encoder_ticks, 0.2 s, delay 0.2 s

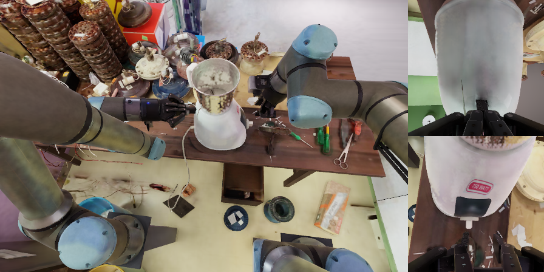R joints 91 -93 119 -125 -81 85, 463 -127 179, 15 17 -97, 98 11 17, 35. L joints 76 -63 137 -226 -149 26, 427 101 196, 24 -94 -25, 97 24 0, 0. Camera 66 -9 756, 43 10 -90, 11 -99 -6
3081,988,3407,623,1127,3017,35,2909,1333,3612,-529,357,2339,0

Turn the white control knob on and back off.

3070,1025,3490,506,1145,3014,35,2909,1333,3612,-529,357,2339,0
